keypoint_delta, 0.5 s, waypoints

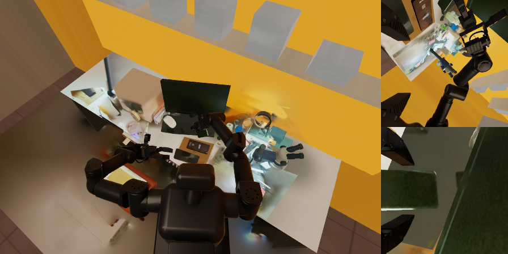R 64 1315 821, -9 93 36, 97 0 25, 104. L -119 1173 534, 99 1 -13, -9 -70 -71, 108. Camera 1334, -1 85 53, 100 1 0

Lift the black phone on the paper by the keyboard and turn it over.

R499500500535501508465501490 L500499501501504501500498494
